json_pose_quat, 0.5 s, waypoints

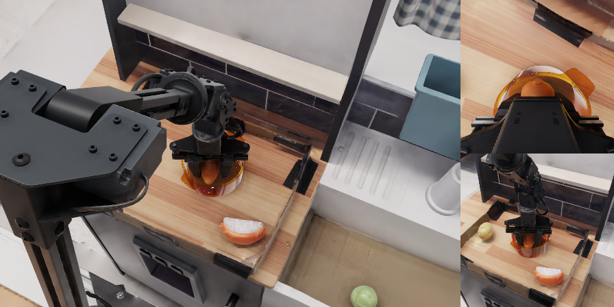R 273 22 155, -1 1 -100, 45 -89 -1, 28. Camera 2 -149 751, 44 23 -87, 46 -89 0
{"arm": {"position": [0.273, 0.022, 0.155], "rotation": [0.005, -0.973, -0.230, 0.003], "gripper": 0.028}}

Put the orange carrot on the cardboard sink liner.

{"arm": {"position": [0.274, 0.018, 0.206], "rotation": [0.002, -0.972, -0.236, -0.001], "gripper": 0.000}}
